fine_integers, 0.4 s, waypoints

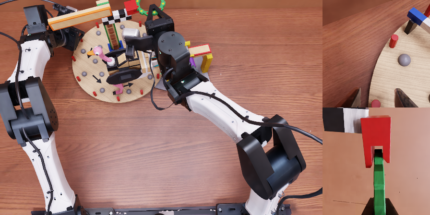R 520 22 299, 97 23 -3, 1 8 100, 6. L 615 290 68, 63 -35 -69, -47 -88 2, 30. Camera 48 24 895, 32 -2 -95, -3 -100 1
52008,2230,29890,10432,14288,13024,617,61486,29022,6846,26328,-6378,11207,2989

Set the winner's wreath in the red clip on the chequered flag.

52001,1590,29776,10020,13909,13331,1,61496,29027,6860,26328,-6383,11218,3028
